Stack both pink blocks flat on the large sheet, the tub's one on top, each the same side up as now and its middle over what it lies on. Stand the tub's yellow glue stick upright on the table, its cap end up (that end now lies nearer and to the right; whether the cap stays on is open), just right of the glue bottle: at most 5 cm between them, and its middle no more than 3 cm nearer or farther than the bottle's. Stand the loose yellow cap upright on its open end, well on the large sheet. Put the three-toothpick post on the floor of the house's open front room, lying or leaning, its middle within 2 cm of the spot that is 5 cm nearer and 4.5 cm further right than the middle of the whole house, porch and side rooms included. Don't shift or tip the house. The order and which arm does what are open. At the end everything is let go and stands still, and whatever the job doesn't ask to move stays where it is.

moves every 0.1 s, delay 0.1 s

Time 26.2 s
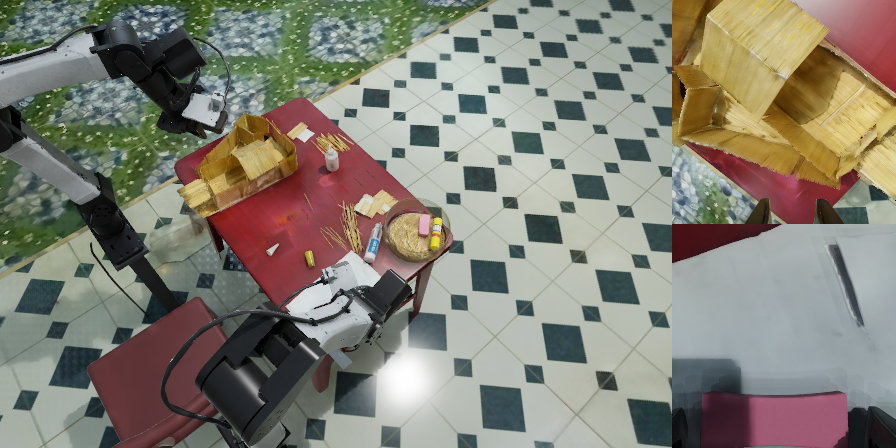C558 R501725338477584549592503539075 L437680412538589523467536413021

R518466510492517502500 L578484477525502456508
R528464522487528502500 L581480476521501452506
R531471530484539503500 L582473474516500448508
R529481530481544505500 L583466471511501444506
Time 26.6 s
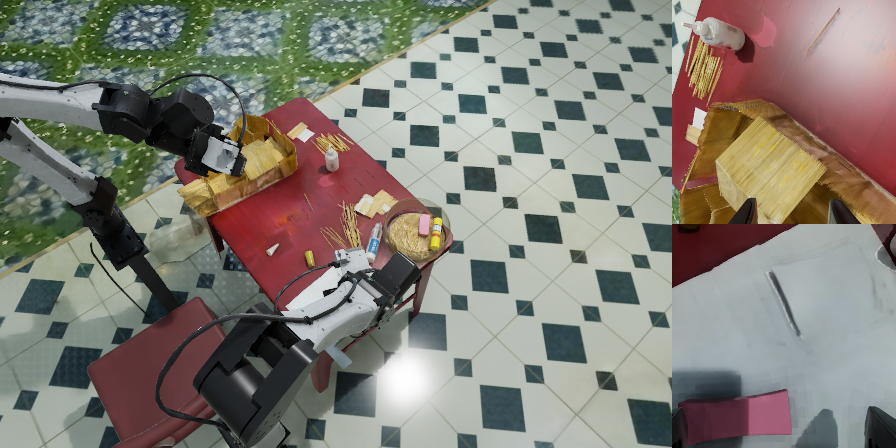C558 R509714345487587547598504521075 L453685401564570532471560425030

R528490526481549505500 L584463468505501443508
R531490525483551503500 L583462465500502442506
R534487526487553500500 L573458468497502446506
R535484528490554498500 L562454470495503449500
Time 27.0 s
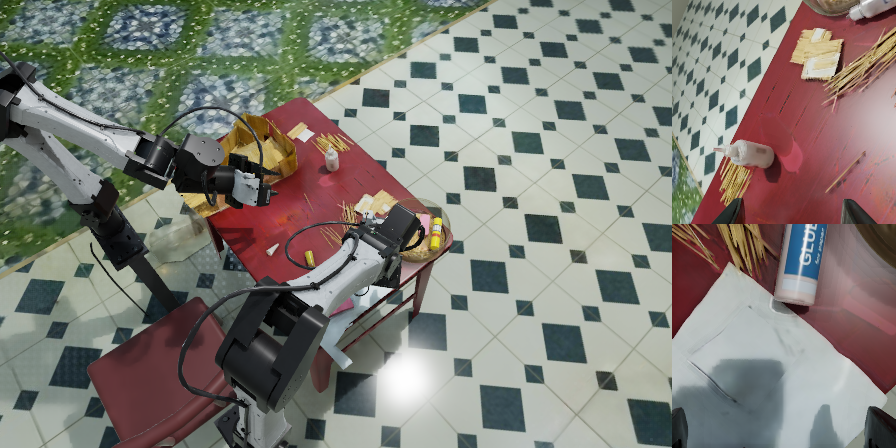C558 R517711356501594535597508477075 L474689390586542530491570429039

R535484528494554497500 L546452478494502456500
R535484527496554495500 L530451486494501464500
R534484526500554494500 L516453495495499472500
R535483527502554492500 L508460498496499480500
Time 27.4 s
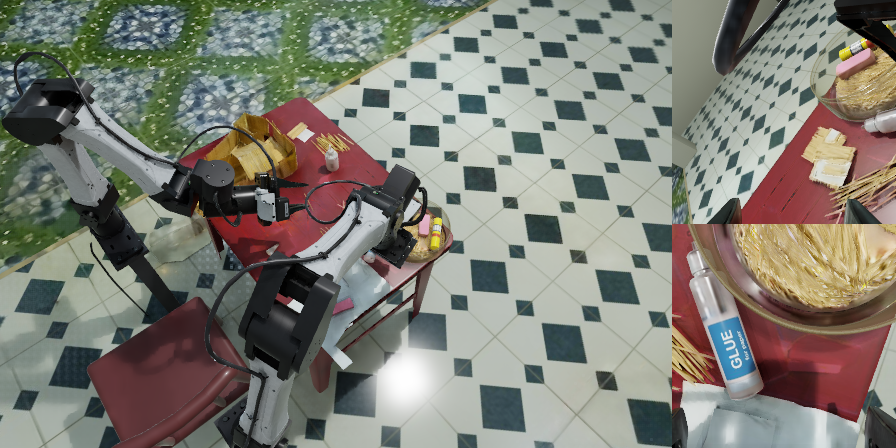C558 R528706370521594525571504430075 L486683384595516526509567426040

R535483527505553491500 L504470500497499486500
R535482527507552489500 L503478500498499490500
R536488526509552488500 L502481500499499492500
R537493526510552488500 L502483500499499493500
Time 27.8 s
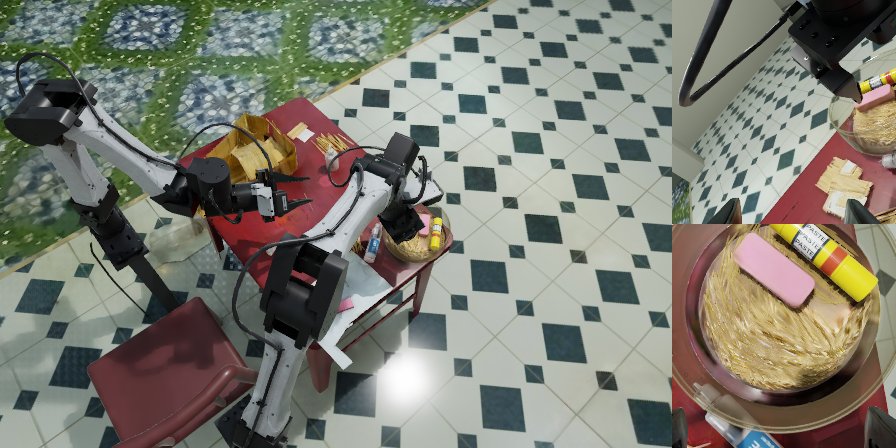C558 R538703382539590519531507405075 L486680384596510526513566426040

R534508518506543490500 L502486500499499494500
R529520509501534493500 L502489500499499495500
R518523496496522496500 L501492500499499497500
R512518492494513497500 L501495500
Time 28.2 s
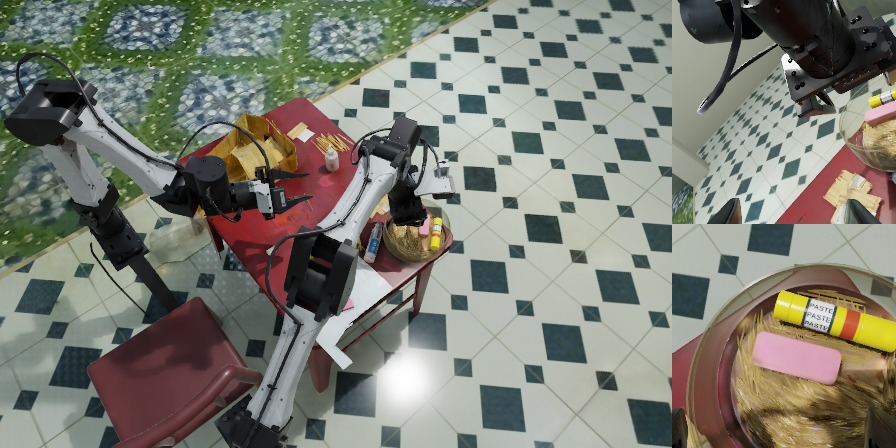C558 R545710389546588509502509400075 L486677384596506527516564425040

R506507489495508497500 L501498500
R506496493497505496500 L502498500
R506493495498504495500
R506493497499503495500
